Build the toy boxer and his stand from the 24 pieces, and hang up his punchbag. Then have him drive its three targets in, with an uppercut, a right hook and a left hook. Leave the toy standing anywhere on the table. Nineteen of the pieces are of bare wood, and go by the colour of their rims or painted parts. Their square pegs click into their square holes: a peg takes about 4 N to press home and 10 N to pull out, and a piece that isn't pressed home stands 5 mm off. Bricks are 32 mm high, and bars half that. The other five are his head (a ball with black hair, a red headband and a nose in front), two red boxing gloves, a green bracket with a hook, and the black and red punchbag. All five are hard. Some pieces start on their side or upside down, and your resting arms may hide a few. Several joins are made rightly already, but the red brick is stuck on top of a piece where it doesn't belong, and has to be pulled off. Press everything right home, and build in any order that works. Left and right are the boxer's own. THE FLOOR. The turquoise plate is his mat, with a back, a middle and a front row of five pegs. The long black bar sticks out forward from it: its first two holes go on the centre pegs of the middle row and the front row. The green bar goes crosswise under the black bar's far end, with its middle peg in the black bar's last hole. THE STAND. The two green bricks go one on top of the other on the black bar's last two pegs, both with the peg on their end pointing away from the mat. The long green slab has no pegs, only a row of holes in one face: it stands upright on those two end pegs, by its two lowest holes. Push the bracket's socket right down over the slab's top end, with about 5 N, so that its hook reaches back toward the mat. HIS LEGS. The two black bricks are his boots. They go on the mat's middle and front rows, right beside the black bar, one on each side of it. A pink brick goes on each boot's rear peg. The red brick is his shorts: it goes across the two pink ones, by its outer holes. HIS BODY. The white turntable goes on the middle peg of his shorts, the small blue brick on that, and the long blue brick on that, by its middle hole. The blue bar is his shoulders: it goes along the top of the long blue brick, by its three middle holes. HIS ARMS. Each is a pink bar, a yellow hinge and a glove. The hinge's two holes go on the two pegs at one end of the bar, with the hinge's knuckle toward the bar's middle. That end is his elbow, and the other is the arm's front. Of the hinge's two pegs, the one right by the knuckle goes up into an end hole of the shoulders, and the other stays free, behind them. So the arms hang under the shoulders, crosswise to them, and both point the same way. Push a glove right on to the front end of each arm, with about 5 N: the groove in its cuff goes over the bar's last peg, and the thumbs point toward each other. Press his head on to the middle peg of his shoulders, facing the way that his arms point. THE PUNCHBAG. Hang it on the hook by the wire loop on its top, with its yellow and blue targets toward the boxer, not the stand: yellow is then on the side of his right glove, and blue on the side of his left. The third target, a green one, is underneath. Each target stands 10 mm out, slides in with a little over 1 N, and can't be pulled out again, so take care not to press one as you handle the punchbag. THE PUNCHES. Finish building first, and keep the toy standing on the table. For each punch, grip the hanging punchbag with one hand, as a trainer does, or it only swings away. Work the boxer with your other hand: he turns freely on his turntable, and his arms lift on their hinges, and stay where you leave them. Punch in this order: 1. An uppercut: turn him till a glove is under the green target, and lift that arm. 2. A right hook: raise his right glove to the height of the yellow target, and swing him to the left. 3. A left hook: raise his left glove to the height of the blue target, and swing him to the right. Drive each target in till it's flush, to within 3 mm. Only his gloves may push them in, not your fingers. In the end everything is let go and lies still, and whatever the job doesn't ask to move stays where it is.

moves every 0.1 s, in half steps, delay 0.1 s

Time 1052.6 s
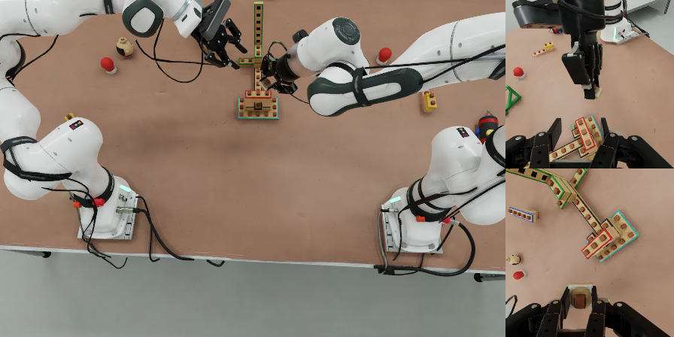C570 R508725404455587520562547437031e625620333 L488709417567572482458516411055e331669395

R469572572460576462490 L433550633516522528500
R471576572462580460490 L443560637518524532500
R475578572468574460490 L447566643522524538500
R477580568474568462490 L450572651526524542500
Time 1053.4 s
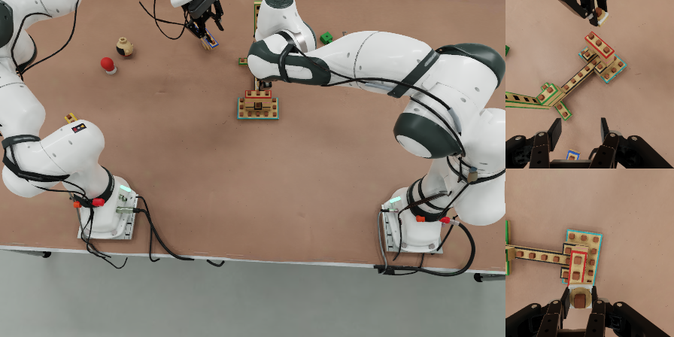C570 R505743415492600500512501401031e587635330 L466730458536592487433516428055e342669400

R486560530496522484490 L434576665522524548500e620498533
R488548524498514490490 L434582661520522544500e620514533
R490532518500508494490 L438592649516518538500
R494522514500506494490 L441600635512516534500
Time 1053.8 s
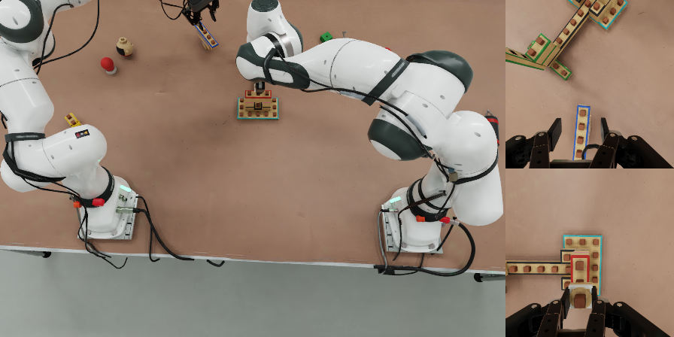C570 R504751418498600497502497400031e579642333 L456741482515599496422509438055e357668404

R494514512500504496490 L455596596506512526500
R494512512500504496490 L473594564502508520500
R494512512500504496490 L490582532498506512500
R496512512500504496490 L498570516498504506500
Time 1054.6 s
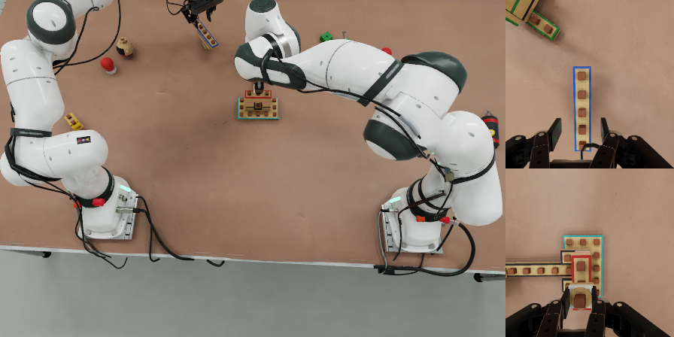C570 R504753419499600497500497400031e577644333 L449756497501600500417501444055e368675408

R498504504 L500528506
L500528506
R500496498 L500530506
R502494498 L502528504
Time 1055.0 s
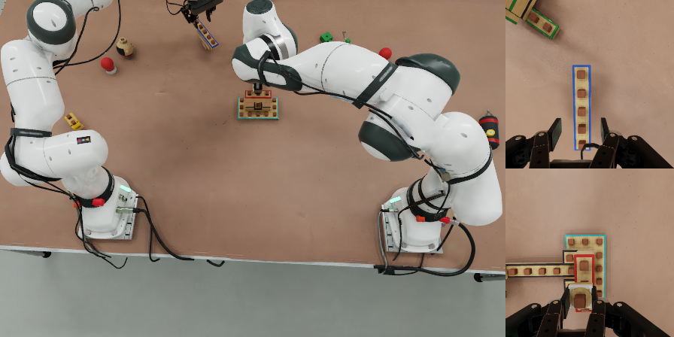C570 R503754420500600498500498400031e575646334 L448756497501600501417501444055e368675408

R502494496 L504520502
R504496496 L506510502
R504496496 L504500502
R504496496 L502494502
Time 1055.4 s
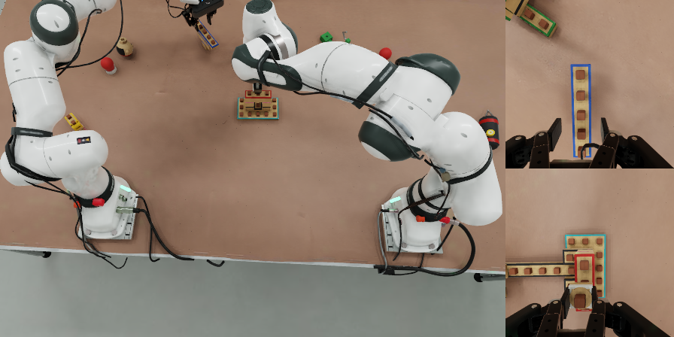C570 R503754420500600498500498400031e575646334 L449761497501600500417500444055e368678409

R504496496 L500492500
R504496496 L498492498
R504496496 L496494496
R504496496 L496496496
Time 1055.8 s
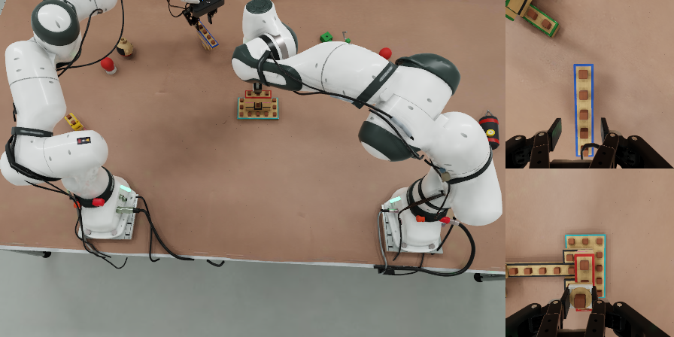C570 R503754420500600498500498400031e575646334 L449760498501600500417501444055e369678409

R504496496 L494498496
R504498496 L494498496
R504500498 L494498496
R504502498 L496498498
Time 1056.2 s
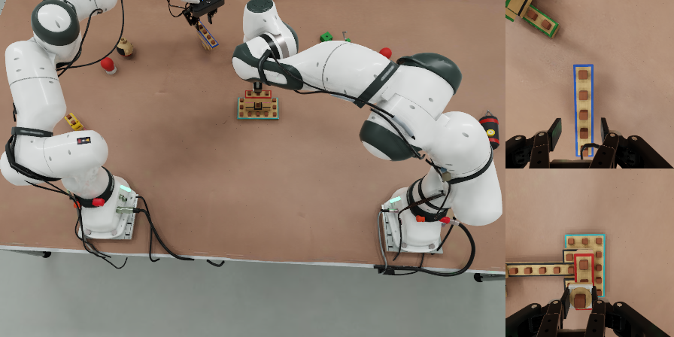C570 R503753420500600497500497400031e576645334 L449760498501600500417501444055e369678409

L496498498
L496498498
L496498498
hold
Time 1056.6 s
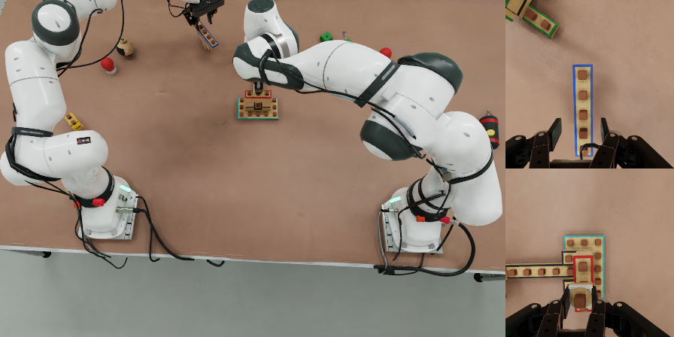C570 R504754419500600497499497400031e576645334 L449760498501600500417500444055e369678409

hold
hold
hold
hold
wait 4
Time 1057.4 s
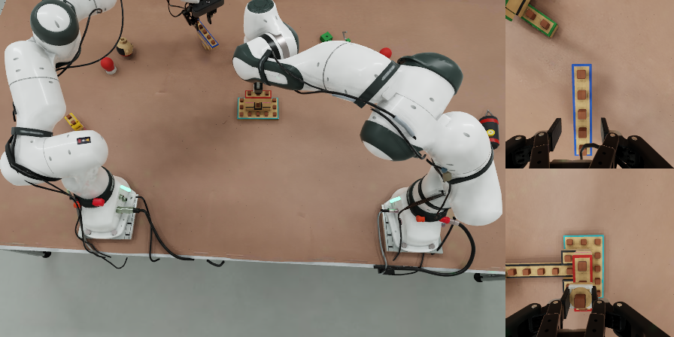C570 R503754419500600497500497400031e576645334 L449760497500600500417500445055e368677409

hold
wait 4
R502502500502500498490
R502504498504500498490
R504504498506500496490
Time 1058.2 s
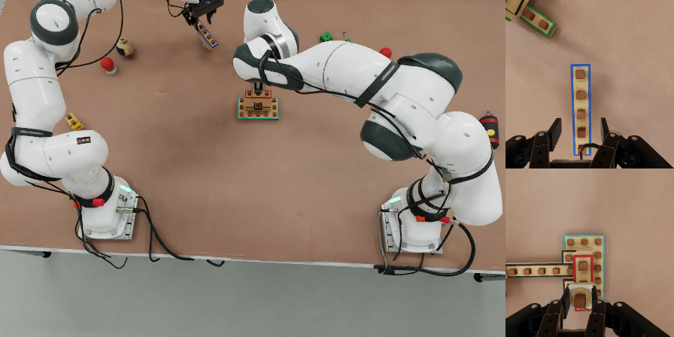C570 R503754419500600497500497400031e576645333 L448760497500600500417500445055e368677409

R504506498506500496490
R506504498506500496490
R506504502504502496490
R506502504
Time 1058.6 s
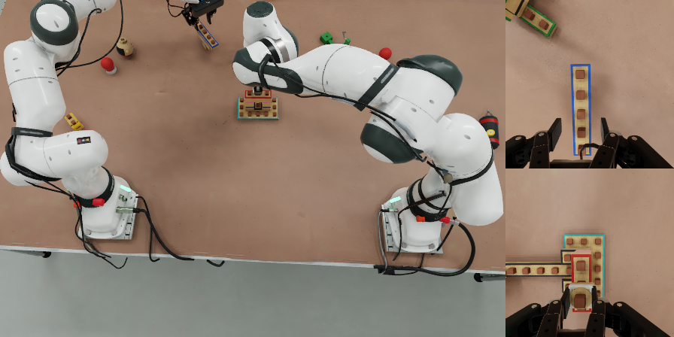C570 R503755418500600499501499400031e576645332 L448760497500600500417500445055e368677409

R506500504
R506500506
R504500504
R504502504
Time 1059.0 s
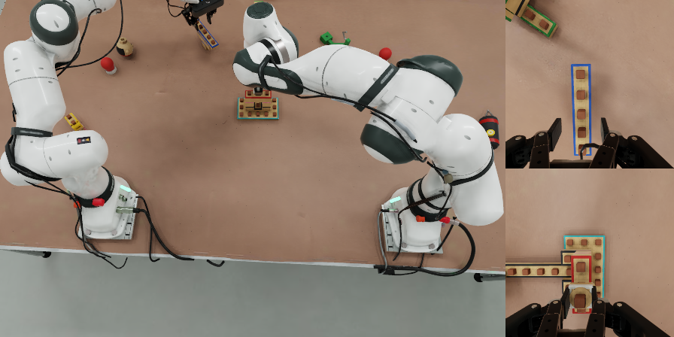C570 R503755418500600500501500400031e576645332 L449760497500600500417500445055e368677409

hold
hold
R500504500
R498504500
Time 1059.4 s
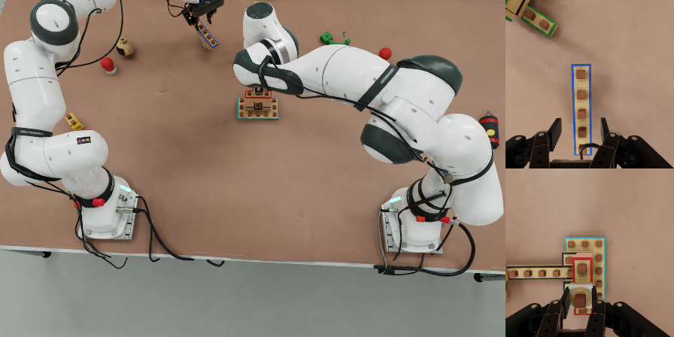C570 R504755419501600500500500400031e576645332 L449760497500600500417500445055e368677409

R498504500
R498506500
R498506500
R498506500
R498506502
R498506502
R498506502
R498506502
R498504502
R498504502
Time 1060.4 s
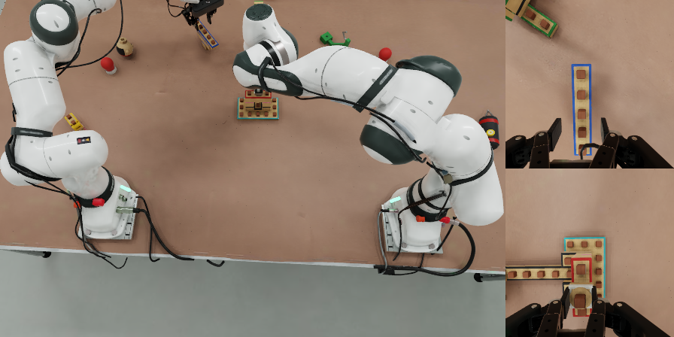C570 R504756418502600500499500400031e575645332 L449760497500600500417500445055e368677409

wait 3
R498502502
hold
hold
R498502500
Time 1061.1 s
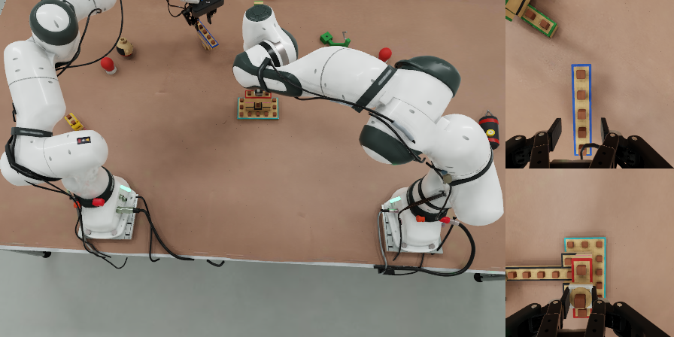C570 R504756419502600501499501400031e575645332 L449760497500600500417500445055e368677409

R498502500
R498502500
R498502500
R498504500
R498504500
R498504500
R498506500
R498506500
R500508500
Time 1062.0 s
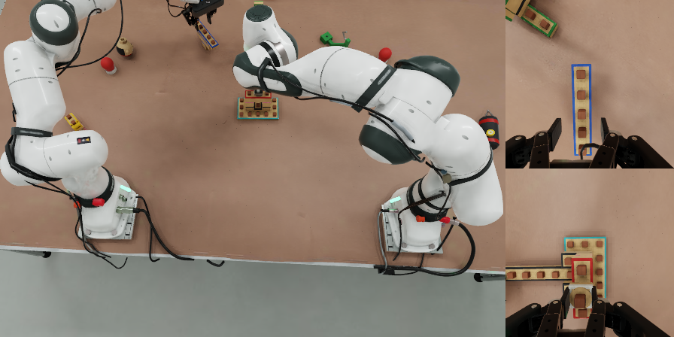C570 R504757419501600501499501400031e575646332 L449760497500600500417500445055e368677409

R500508500
R500508500
R500506500
hold
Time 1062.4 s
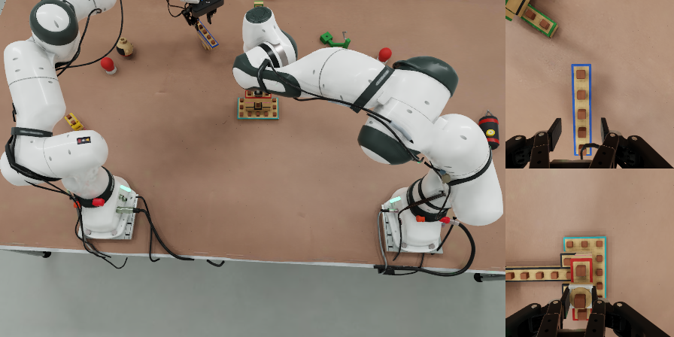C570 R504758419502600501499501400031e575646332 L449760497500600500417500445055e368677409

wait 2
R502510500
R502518498500498498490
R504526498
R506534496
R506538496500498496490
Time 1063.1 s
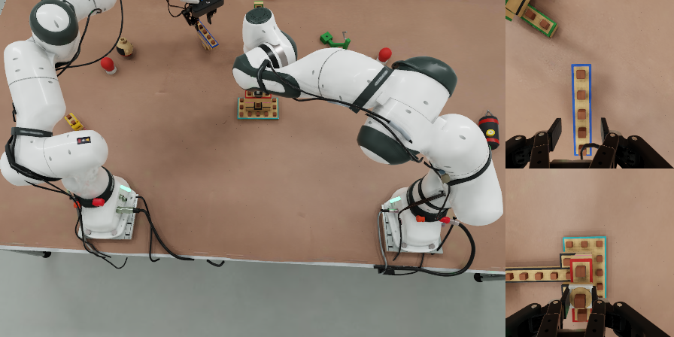C570 R504759419502600500499500400031e574646332 L449760497500600500417500445055e368677409

R508540496
R508540496
R508540496
R508540496
R508540496
R508540496
R508540496
R508540496
R508540496
R508540496
R508540496
R504516498500498498490
R500492502500500500490
R500492500
R500492500
R500492500500500500524
R500492500500500500524
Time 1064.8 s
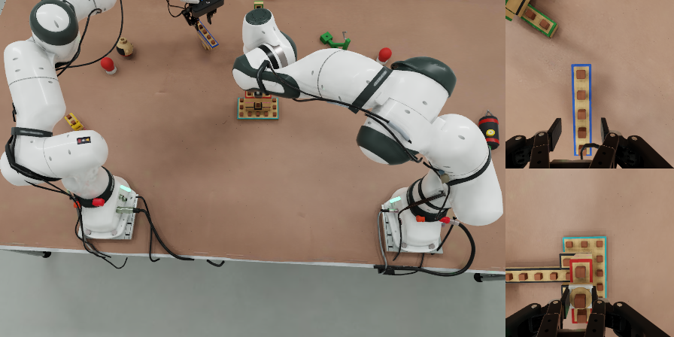C570 R504759419502600500499500400031e574647332 L449760497500600500417500445055e368677409

R500492500500500500524
R500492500500500500517
R500494500500500500505
R500494500
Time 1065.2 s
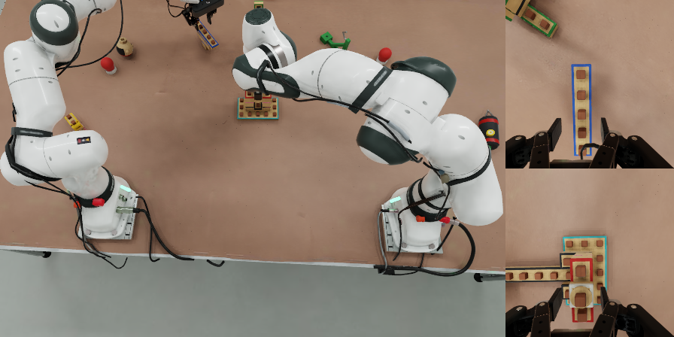C570 R503759419501600501499501400055e574647332 L449760497500600500417500444055e368677409

R502496500
R502496498
R504498498
R502498496
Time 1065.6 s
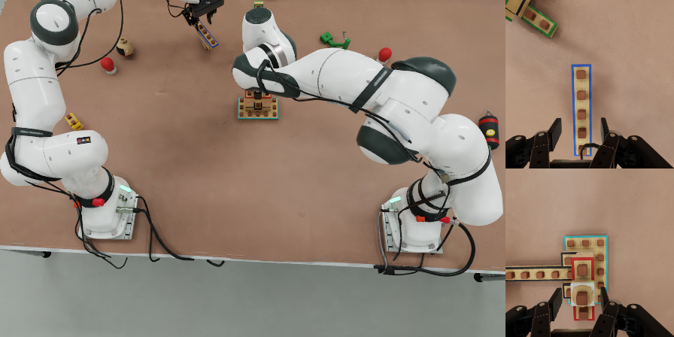C570 R503759419501600501499501400055e574647332 L449760497500600500417500444055e368677409

R502498496
R502498496
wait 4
L502508500
L502518498
L502536498
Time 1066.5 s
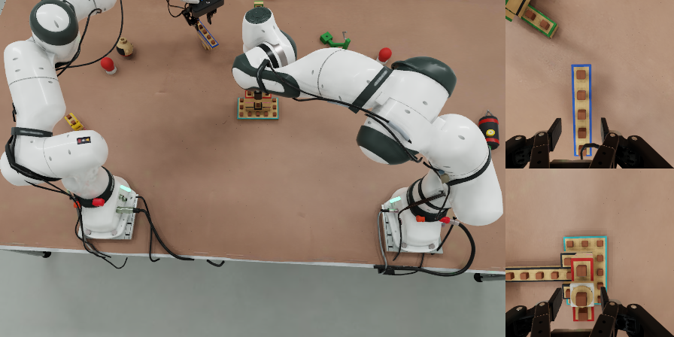C570 R504759419502600500499500400055e574647332 L449760497500600500417500444055e368678409

L502552498500500498500
L502562500
L500566500
L498560502
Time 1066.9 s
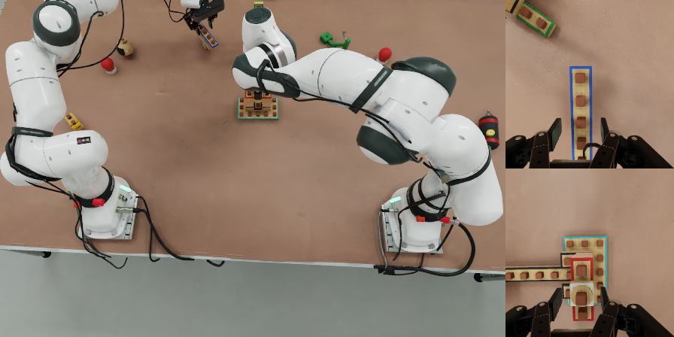C570 R503759419502600501499501400055e574647332 L449766497502600499417501444055e368680410

L498550504
L496536506504500504500
L496524508506500506500
L494512510506500506500
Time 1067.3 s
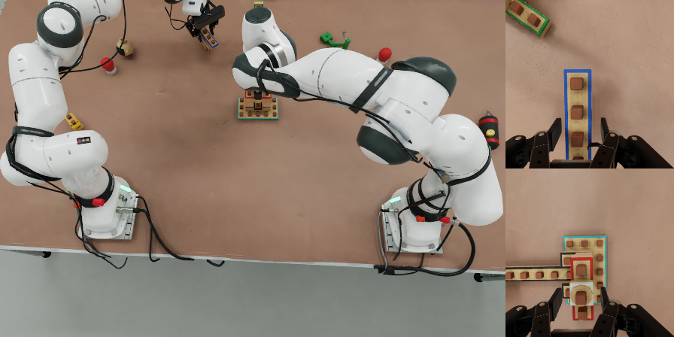C570 R503758419502600500499500400055e574646332 L450774496504600497417501444055e368683411

L494506512506500506500
L494504514508502506500
L492504514508502506500
L492504514508502506500
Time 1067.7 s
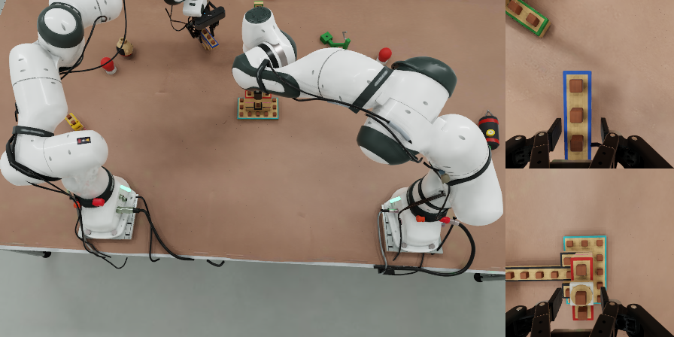C570 R503758419502600500499500400055e574646332 L450775495504600497417501444055e368684411

L494504510506500506500
L496504506
L498504504
L498502502500500500460
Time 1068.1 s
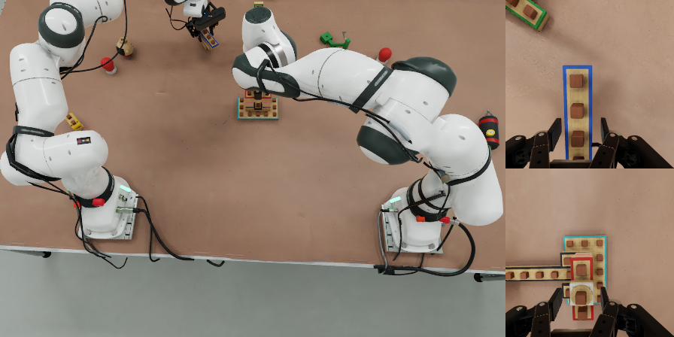C570 R503758419502600500499500400055e574646332 L449775497501600500417501444055e368684411

L498500500500500500460
L498500500500500500460
L498500500500500500464
L498500500500500500469
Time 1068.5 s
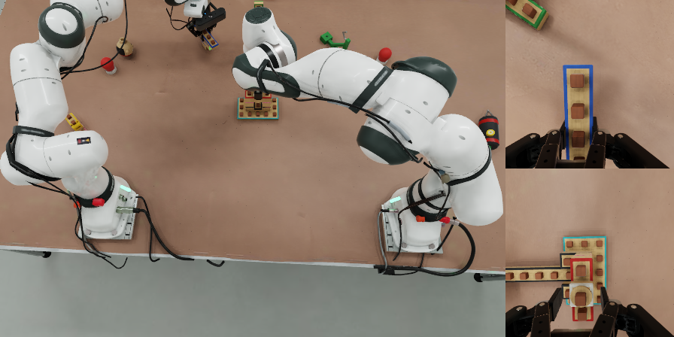C570 R504758419502600500499500400055e574646332 L449775497501600500417501444032e368684411

L498500500500500500469
L498500500500500500469
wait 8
R500496500 L498494500
R500492500 L500490500
R498472500 L500470500
R498454500 L502450498
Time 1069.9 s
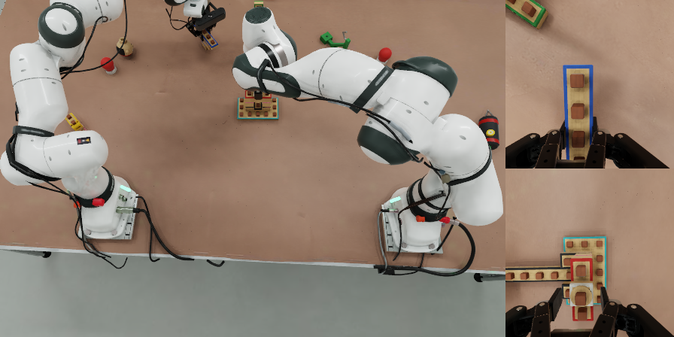C570 R504758419502600501499501400055e574646332 L449775497501600500417501444032e368684411

R520428522500516508522 L520412474498494500490
R540408542498530514522 L531382450498488502490
R573430569494556526522 L553372411498476504490
R595458585490576536509 L569374377496468504490
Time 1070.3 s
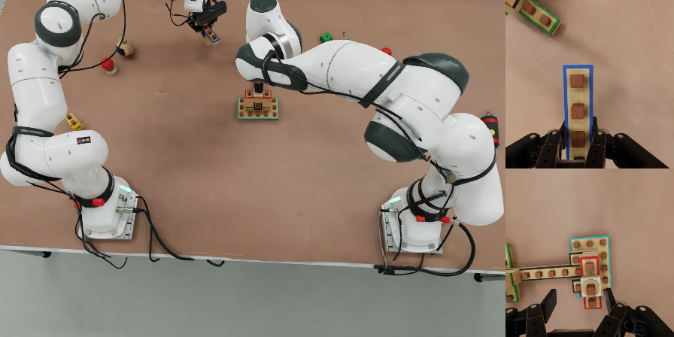C570 R506749423498600502489502401073e579642333 L452766496503600501420503440032e368681410

R597492587484590544500 L578392349494460504490
R593514587480594548500 L578408337494454506490e510390454
R585524585476596548500 L574422333494450506490e516394452
R579524587474596546500 L572428337494446506490
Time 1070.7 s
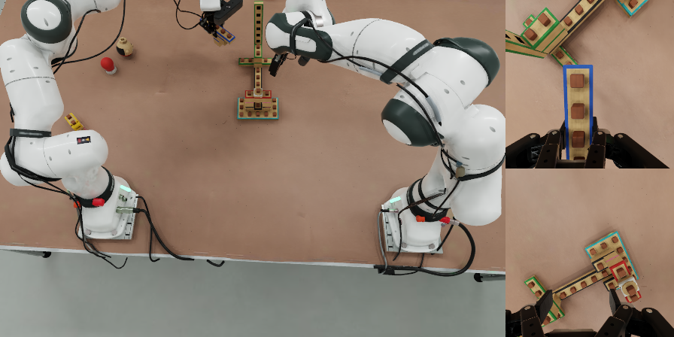C570 R522746437479598500448489415077e587637337 L466751478503600501434503425032e369670406

R575524593470590544500 L578430343496442504490
R573522597468586544500 L582430347496440504490
R559516587474566536500 L586430349498442502490
R547514576480548526500 L586428349498444502490
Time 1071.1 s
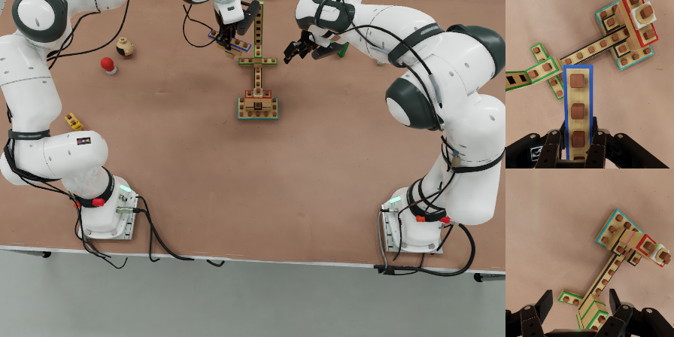C570 R534750448461592500423468445077e590636344 L477743459501600501456501410032e372660402

R525512558486528516500 L588430349498446502490e559420435
R504514546492518512500 L586434351498450502490e565424433
R490514538496510508500 L585450359498458504490
R486514536500508504500 L581466367500464504490
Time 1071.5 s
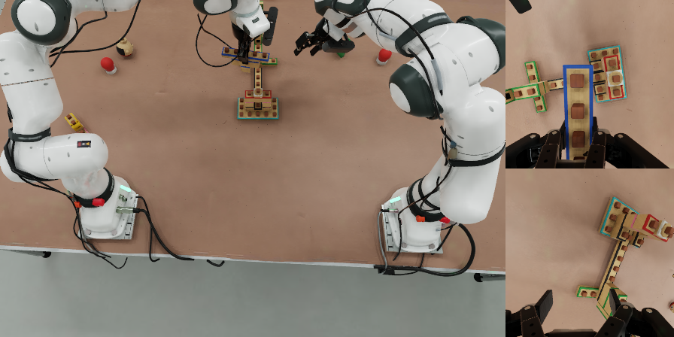C570 R544751454452588500418455466077e594636350 L494734434501600500485500401032e381652396

R486512534 L557496401498474502490
R486510534 L537520434498480502490
R486508534 L514528468496488500490
R486508532 L502526488494492500490
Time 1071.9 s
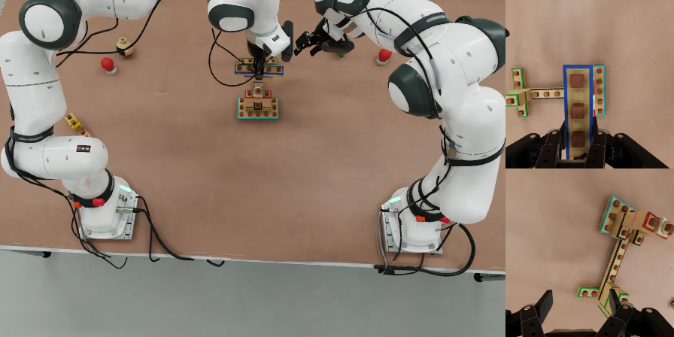C570 R544751455451587500417454468077e593637351 L503734420499600502497502400032e388649391

R490510528 L500514494494494498490
R494510520 L502504492496496498490
R496508512 L506496488496496498490
R498502504 L506492486
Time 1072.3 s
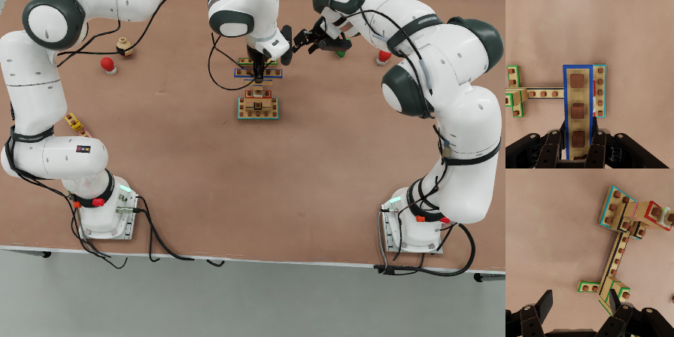C570 R542753459451587502417454469077e591639352 L503738420499600502499502400032e389649392

L506490486
R500492496 L506490488
R502492494 L506490488
R502494494 L504490488
